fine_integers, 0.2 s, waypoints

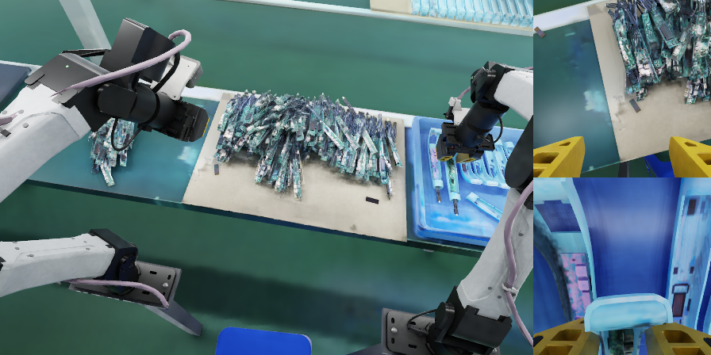R 415 -357 36, 1 -3 -100, 4 -100 3, 27. L 264 225 228, 55 -12 -82, -25 -97 -2, 54. Camera -122 -5 718, 50 10 -86, 18 -98 0
41542,-35682,3565,31108,630,222,2655,26360,22515,22825,29270,-3748,9154,5433

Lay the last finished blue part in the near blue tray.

41244,-35953,2129,31361,524,-278,865,26460,22213,22693,29174,-3861,8909,5502
